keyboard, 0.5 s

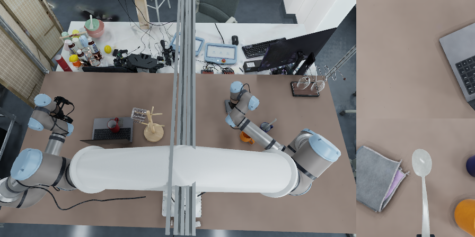R 390 1478 714, 18 98 -10, 56 -18 -81, 12. L -778 1397 626, -6 100 5, 93 7 -35, 88. Camera 1634, -1 91 42, 100 1 0

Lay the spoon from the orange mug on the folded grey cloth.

R> a28 f57 w62 i10 e18 l8 x12
